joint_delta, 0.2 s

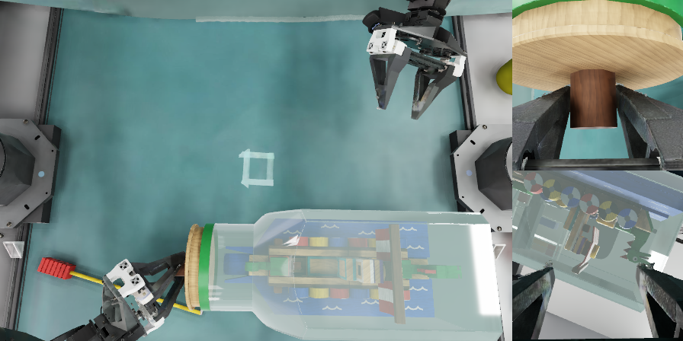R joints -54 10 32 45 99 10, 90 -225 157, -89 23 -40, -7 -92 -38, 60. L joints -55 23 31 74 77 -76, -161 119 98, 60 -72 -36, -51 0 -86, 30. Camera -126 4 667, 21 -1 -98, 1 -100 1

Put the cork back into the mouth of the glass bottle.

R500500500500500500501 L509512490509498508470
